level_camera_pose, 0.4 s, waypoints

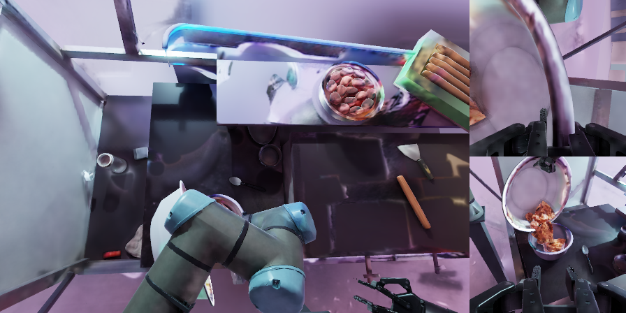R 372 580 -215, -73 64 25, 33 0 95, 34. L -95 563 -110, -83 50 -26, -46 -87 -21, 17. Camera 993, 8 97 22, 100 -8 0
R593645196427564525533500595034 L476641222417550474454413479017

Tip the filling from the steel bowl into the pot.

R593645196427564525533500594034 L477640223417549474455413479000
